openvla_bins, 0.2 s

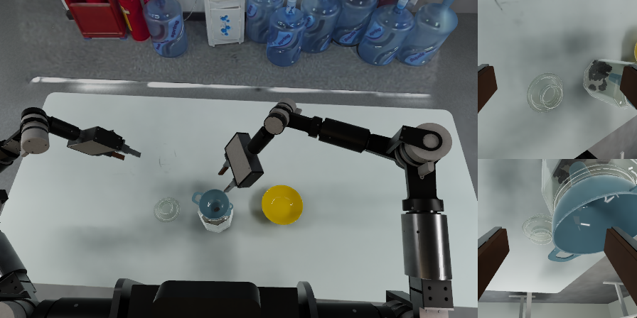R -46 71 1022, -48 55 68, 30 83 -47, 57. L -358 -12 1033, 55 32 77, 83 -10 -55, 74. Camera 1162, 1 -44 -90

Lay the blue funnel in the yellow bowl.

123 127 127 125 131 130 199 128 128 128 128 128 128 255
